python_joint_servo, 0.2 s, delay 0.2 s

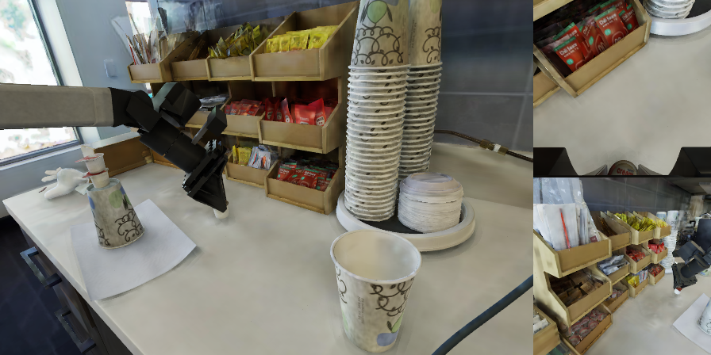R joints 0 125 113 -42 25 32, 534 -54 41, 53 -43 -73, -65 -76 -3, 33. Camera 206 -502 320, 67 63 -39, 66 -75 -10
arm.servo_j([-0.006, 2.182, 1.981, -0.737, 0.439, 0.567])
arm.gripper.move(0.033)

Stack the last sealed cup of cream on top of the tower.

arm.servo_j([0.068, 1.947, 1.983, -0.835, 0.392, 0.489])
arm.gripper.move(0.031)
